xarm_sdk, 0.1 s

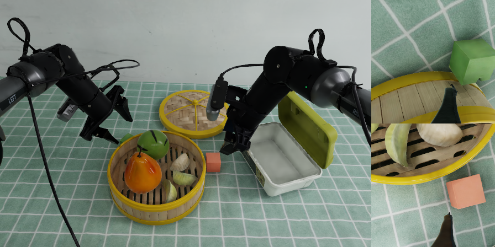R 449 -77 106, 15 32 -94, 98 -20 9, 60. L 503 178 76, 17 -39 -90, 86 -39 33, 60. Camera 27 18 530, 74 0 -67, 2 -100 2
right.set_servo_cartesian([449.5, -77.2, 106.2, 174.7, -19.8, 80.2])
right.set_gripper_position(510)
left.set_servo_cartesian([502.6, 177.6, 75.7, 160.0, 15.7, 59.9])
left.set_gripper_position(511)

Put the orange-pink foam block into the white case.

right.set_servo_cartesian([451.4, -70.9, 95.4, 173.3, -17.9, 84.6])
right.set_gripper_position(514)
left.set_servo_cartesian([502.4, 177.6, 75.7, 160.0, 15.7, 59.9])
left.set_gripper_position(514)
